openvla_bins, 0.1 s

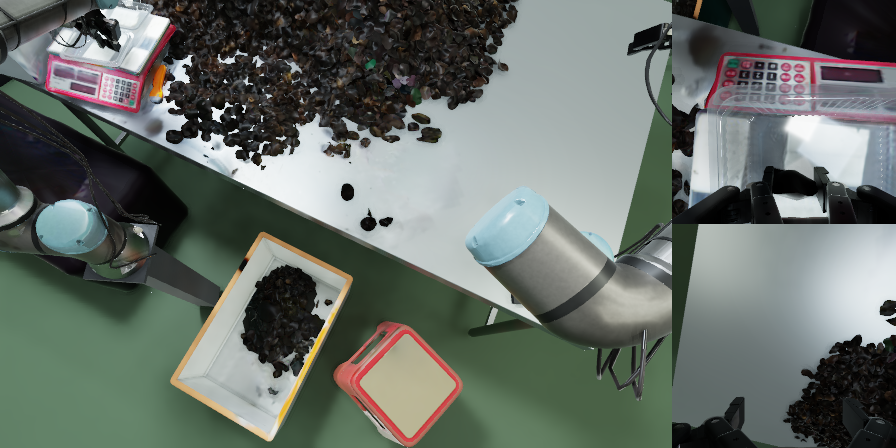R 621 -339 749, 1 -15 99, -100 -5 0, 88. L -657 -520 1106, -2 33 94, -98 -20 5, 40. Camera 1009, 1 -33 -94

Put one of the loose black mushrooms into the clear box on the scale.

128 128 128 128 128 128 255 128 128 128 128 128 128 120
